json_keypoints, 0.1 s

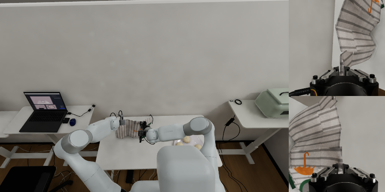R 619 121 296, 77 33 -55, 62 -14 77, 12. L 619 344 312, 57 16 -81, -80 -9 -59, 12. Camera -82 76 1356, 70 0 -72, -2 -100 -2
{"right": {"points": [526.7, 81.0, 361.9, 608.8, 123.3, 283.7, 628.4, 118.8, 308.2]}, "left": {"points": [550.3, 324.7, 408.9, 606.0, 342.2, 302.9, 631.5, 345.1, 321.6]}}

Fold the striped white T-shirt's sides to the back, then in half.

{"right": {"points": [505.0, 81.3, 347.2, 584.8, 124.8, 268.1, 598.2, 122.0, 282.7]}, "left": {"points": [515.6, 330.4, 380.1, 578.7, 347.3, 278.9, 594.4, 349.4, 291.0]}}
